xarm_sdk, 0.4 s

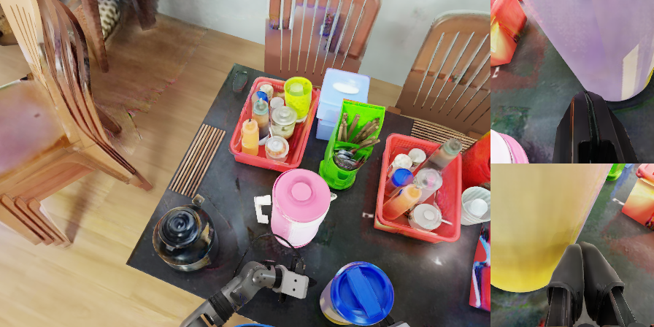R 145 -300 104, 88 32 -35, 40 -90 19, 0. L 209 -142 103, 0 -89 -45, -93 17 -33, 0. Camera 59 16 1079, 44 2 -90, 3 -100 -1
right.set_servo_cartesian([145.3, -300.3, 104.1, 152.0, -66.6, 50.2])
right.set_gripper_position(0)
left.set_servo_cartesian([208.5, -141.9, 103.1, -144.2, -56.2, -131.2])
left.set_gripper_position(0)

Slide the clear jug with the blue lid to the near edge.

right.set_servo_cartesian([140.8, -309.2, 103.9, 152.0, -64.6, 49.7])
left.set_servo_cartesian([207.0, -146.7, 105.8, -143.3, -56.4, -132.2])
